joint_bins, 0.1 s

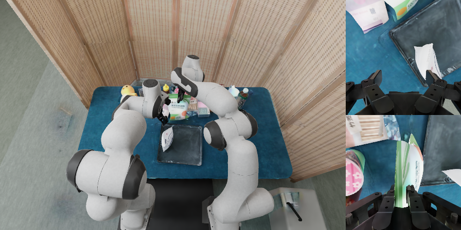R joints 16 40 6 -76 12 107 60, 632 51 170, -24 20 -95, -97 -5 23, 11. L joints 3 -11 -13 -141 -7 128 -16, 438 165 218, -5 -5 -100, -55 -83 7, 77. Camera -88 47 1193, 51 3 -86, 7 -100 1

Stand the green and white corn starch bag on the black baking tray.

128 128 128 128 128 128 128 0 129 132 129 133 129 126 135 229
